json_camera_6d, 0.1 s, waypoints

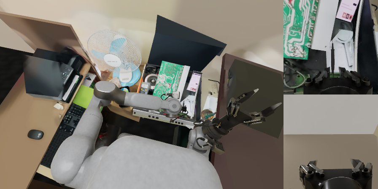R 382 9 435, 42 -63 -65, 88 46 12, 88. L 286 103 1014, 44 13 89, 89 3 -45, 22. Camera 1028, 0 -37 -93
{"right": {"position": [0.382, 0.009, 0.435], "rotation": [-0.224, 0.624, -0.749, 0.879, 0.462, 0.122], "gripper": 0.088}, "left": {"position": [0.286, 0.103, 1.014], "rotation": [0.083, -0.991, 0.107, 0.893, 0.026, -0.449], "gripper": 0.022}}

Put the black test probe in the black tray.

{"right": {"position": [0.382, 0.009, 0.435], "rotation": [-0.224, 0.625, -0.748, 0.879, 0.461, 0.122], "gripper": 0.088}, "left": {"position": [0.292, 0.102, 1.021], "rotation": [0.076, -0.991, 0.106, 0.894, 0.021, -0.448], "gripper": 0.022}}
